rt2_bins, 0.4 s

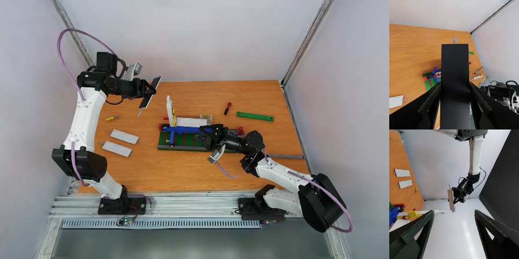R 202 -32 300, 22 95 20, -11 -18 98, 72. L 371 171 339, 40 -66 -64, -35 -75 56, 45. Camera -173 -9 944, 52 0 -85, 0 -100 0

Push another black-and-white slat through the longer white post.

0 128 128 128 128 128 128 56 118 89 150 97 143 111 159
